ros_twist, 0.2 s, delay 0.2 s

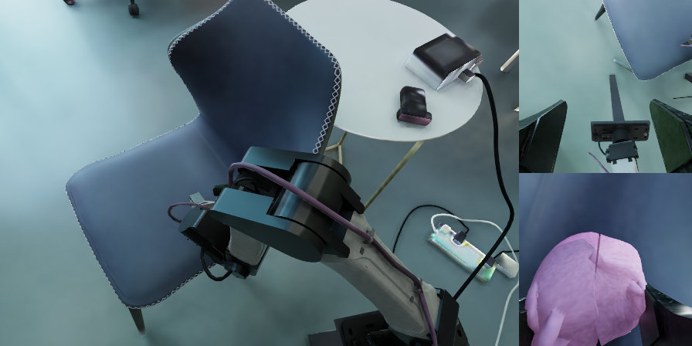R 336 -115 519, 88 -35 -33, 37 6 93, 64. L 280 332 899, 45 -1 -89, 0 -100 1, 87. Camera 31 -6 1162, 47 -16 -87, -19 -98 8

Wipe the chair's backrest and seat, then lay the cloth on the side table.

right_twist: {linear: {x: -0.001, y: 0.005, z: 0.002}, angular: {x: 0.00, y: 0.00, z: 0.00}}
right_gripper: {position: 0.058}
left_twist: {linear: {x: 0.000, y: 0.000, z: 0.000}, angular: {x: 0.00, y: 0.00, z: 0.00}}
left_gripper: {position: 0.087}
